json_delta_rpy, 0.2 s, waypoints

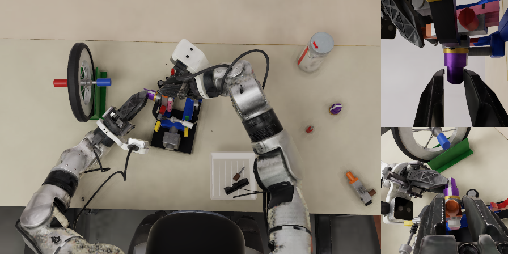R 355 72 130, 6 82 -57, 88 -31 -36, 18. L 350 118 92, 73 -65 23, 25 -6 -97, 15. Camera 72 8 938, 25 1 -97, 5 -100 0

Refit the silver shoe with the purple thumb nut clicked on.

{"right": {"position": {"x": 0.8, "y": -0.5, "z": 0.2}, "rotation": {"roll": -0.1, "pitch": 0.3, "yaw": -0.1}, "grip": 0.38}, "left": {"position": {"x": 0.0, "y": 0.1, "z": -0.1}, "rotation": {"roll": 0.0, "pitch": 0.1, "yaw": 0.0}, "grip": 0.00}}
